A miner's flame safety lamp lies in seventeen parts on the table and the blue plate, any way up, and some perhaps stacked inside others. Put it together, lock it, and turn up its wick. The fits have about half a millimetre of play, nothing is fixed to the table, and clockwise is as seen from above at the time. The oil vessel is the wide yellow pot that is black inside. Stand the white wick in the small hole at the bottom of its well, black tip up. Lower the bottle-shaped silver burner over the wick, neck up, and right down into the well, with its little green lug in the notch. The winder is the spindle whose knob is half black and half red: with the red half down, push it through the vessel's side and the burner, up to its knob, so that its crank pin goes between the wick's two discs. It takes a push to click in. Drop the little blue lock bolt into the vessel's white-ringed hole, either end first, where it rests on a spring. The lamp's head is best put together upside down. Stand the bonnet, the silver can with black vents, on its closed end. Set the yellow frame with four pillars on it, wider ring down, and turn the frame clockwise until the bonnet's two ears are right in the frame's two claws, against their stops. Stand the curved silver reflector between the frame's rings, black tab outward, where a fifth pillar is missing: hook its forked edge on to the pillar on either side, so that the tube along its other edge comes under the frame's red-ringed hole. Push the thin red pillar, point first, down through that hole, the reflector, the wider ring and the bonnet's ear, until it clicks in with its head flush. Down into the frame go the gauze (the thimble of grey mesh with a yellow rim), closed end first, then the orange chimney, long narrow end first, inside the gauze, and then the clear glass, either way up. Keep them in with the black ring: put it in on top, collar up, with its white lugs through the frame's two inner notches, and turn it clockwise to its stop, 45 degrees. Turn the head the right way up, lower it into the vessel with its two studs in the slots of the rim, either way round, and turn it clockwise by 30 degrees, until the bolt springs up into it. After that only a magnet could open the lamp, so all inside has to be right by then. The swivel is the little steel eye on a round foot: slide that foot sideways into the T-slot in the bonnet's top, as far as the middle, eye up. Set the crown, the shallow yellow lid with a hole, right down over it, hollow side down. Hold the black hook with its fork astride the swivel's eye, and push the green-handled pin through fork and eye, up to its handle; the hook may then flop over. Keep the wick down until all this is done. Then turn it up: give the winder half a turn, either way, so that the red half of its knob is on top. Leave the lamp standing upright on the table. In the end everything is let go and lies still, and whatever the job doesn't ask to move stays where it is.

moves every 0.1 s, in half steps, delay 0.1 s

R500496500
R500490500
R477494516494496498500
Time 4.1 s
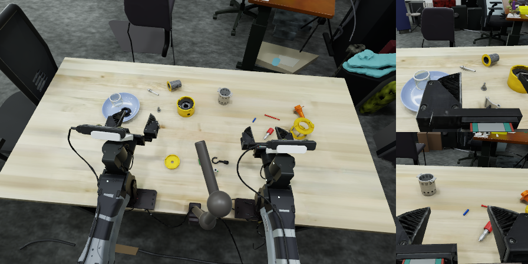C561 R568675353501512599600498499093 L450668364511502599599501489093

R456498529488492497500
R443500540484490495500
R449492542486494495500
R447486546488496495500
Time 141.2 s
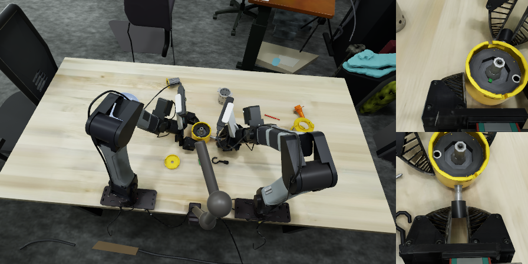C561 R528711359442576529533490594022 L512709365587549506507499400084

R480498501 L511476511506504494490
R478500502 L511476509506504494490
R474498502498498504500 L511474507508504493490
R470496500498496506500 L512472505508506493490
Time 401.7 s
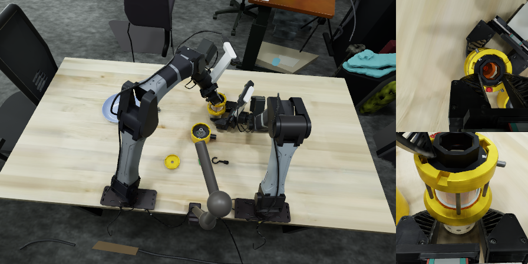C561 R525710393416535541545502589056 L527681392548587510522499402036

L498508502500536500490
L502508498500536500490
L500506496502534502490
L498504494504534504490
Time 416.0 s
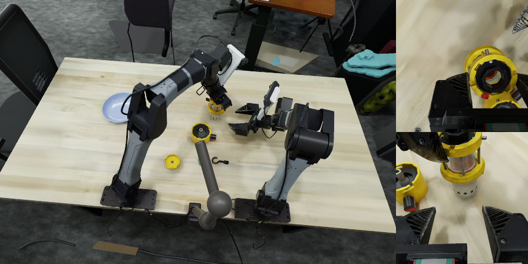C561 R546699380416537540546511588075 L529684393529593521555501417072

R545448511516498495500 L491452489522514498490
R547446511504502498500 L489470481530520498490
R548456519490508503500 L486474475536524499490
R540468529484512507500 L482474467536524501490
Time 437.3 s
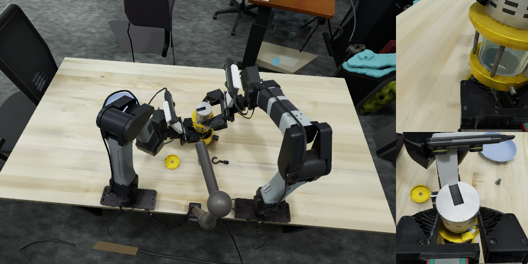C561 R508667361412548500493488599056 L517697364595519524523505403014

R502492500504500498490 L469564490490484521490
R502480498508500499490 L473550492491488517490
R504468496512500501490 L477538492493490515490
R504462496516502501490 L481528491495492510490
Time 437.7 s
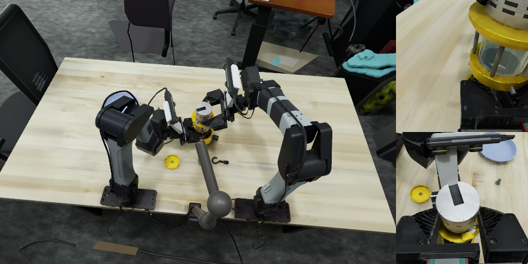C561 R508667361412548500493488599056 L517697364595520524524505403014

R502456496518500503490 L485520489496496506490
R499456492514500505490 L489516487494498504490
R497462492511498507490 L493514484494502502490
R497468492506498506490 L493512484494502502490
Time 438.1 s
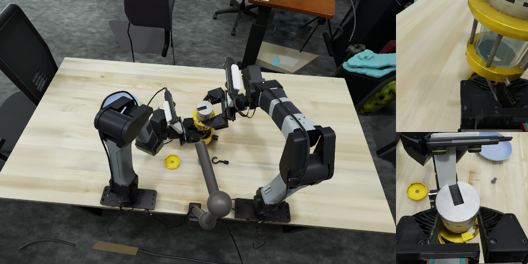C561 R509665361413550503494483598056 L516697364595520525524505403014

R498470494506498506490 L495508488
R496470494506498506490 L498502494496500500490
R495470492507498508490 L498500496
R496470494507498508490 L498500494
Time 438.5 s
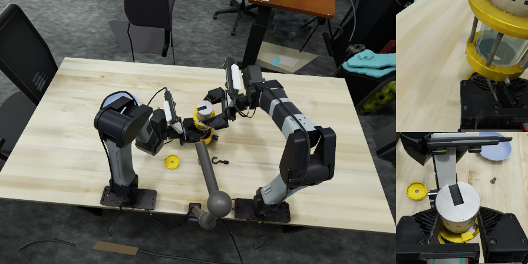C561 R509665361414550504494482598056 L516697364595520525524505403014

R496476494504498506490 L498500494
R496486496 L498500494496500500540
R498492500 L498500496496500500540
R498494502 L498500496498500500540
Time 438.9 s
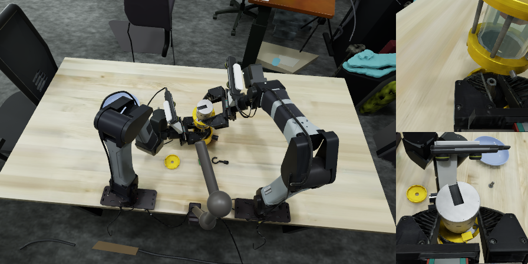C561 R509662361413548504494480598056 L516697364595521525524505403039

R498496502 L498498496498500498540
L498498496500500498534
L498498494498500498514
L500500494
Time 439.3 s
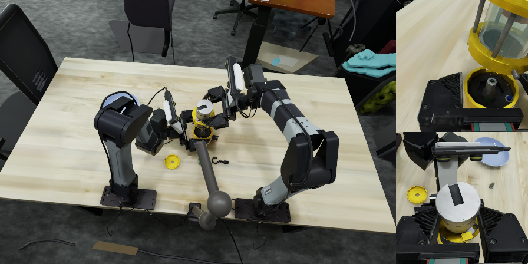C561 R509662360412548504494480598056 L516697364595521525524504403092

L500498496
hold
hold
hold
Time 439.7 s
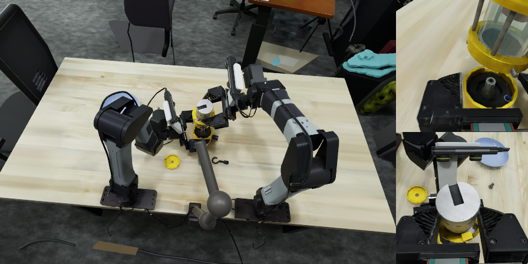C561 R509662361412548504494480598056 L516697364595521525525503403092

hold
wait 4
L498506500
L494512502498500502500
L494520500494500504500
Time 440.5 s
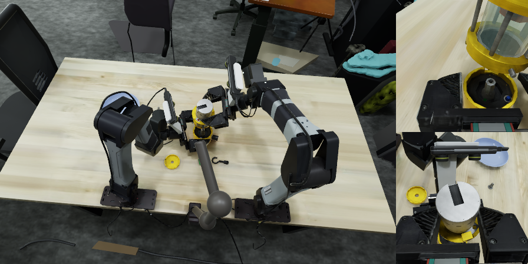C561 R509662361412548504494480598056 L516697364595520525525504403093

L490526503492498505500
L490528503492498505500
L490530503492498505500
L492524503494498504500
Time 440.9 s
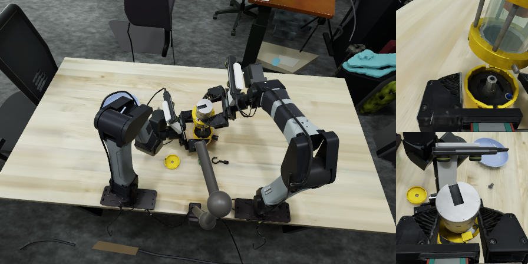C561 R509662361412548504494480598056 L515698364594521525525502403093

L490520505494498504500
L492516505
L494516502
L494518502
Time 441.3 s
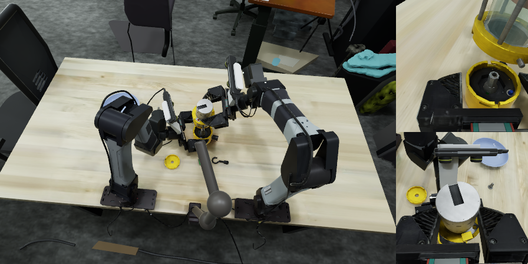C561 R509662361412548504494480598056 L515699365594522526526501404093

L494524504498498506500
L492530505499498508500
L492532503499498510500
L492536503497498510500
